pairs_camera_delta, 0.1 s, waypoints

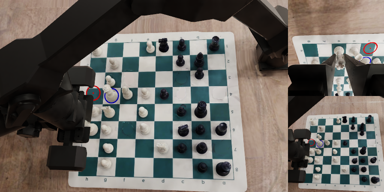R -116 60 565, 14 34 93, 4 -94 33, 15. Camera 575, -13 -34 -93

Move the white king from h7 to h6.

position x=+0 y=+0 z=+2 rotation rx=-0.4 ry=-0.6 rz=-0.2 grip=+19
